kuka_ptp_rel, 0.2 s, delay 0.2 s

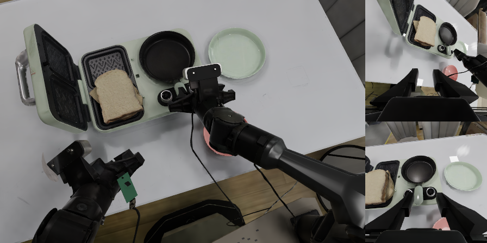R joints 35 99 -69 -49 32 77, 414 -94 147, 71 3 -70, -6 -99 -11, 47. L joints -38 73 -61 6 48 -55, 278 114 216, 50 -25 -83, 19 -90 38, 30. Camera 175 12 763, 26 -8 -96, -29 -96 1

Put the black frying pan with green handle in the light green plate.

R: PTP_REL {A1 0.70, A2 0.36, A3 -0.15, A4 -1.02, A5 -0.09, A6 0.09}
R: GRIP(47.5)
L: GRIP(29.7)
